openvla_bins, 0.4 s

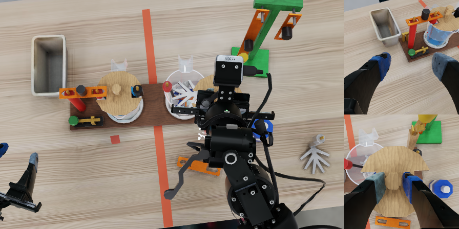R 86 -36 657, 6 -43 90, 100 7 -3, 17. L -270 70 630, 29 -74 60, 95 30 -8, 50. Camera 817, 0 -25 -97

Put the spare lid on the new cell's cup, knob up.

94 108 150 127 126 119 0 128 128 128 128 128 128 137
